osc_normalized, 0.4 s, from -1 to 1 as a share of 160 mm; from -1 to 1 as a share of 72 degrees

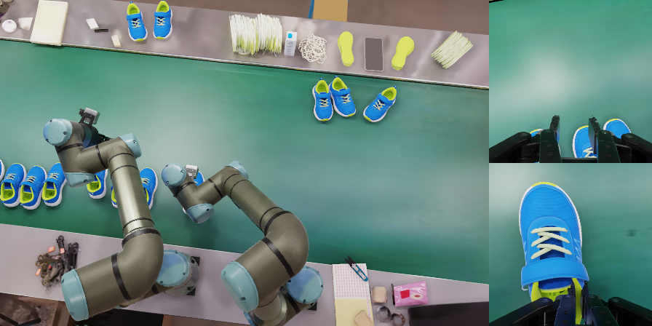R 259 185 52, -1 -13 -99, -10 -99 13, 8. L 399 509 229, 33 -9 -94, -26 -97 0, 35. Camera -132 -39 1714, 32 4 -95, 12 -99 0

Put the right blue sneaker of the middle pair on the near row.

[0.000, -0.004, -0.092, 0.000, 0.000, 0.000, 1.00, 0.000, 0.000, 0.000, 0.000, 0.000, 0.000, 0.19]
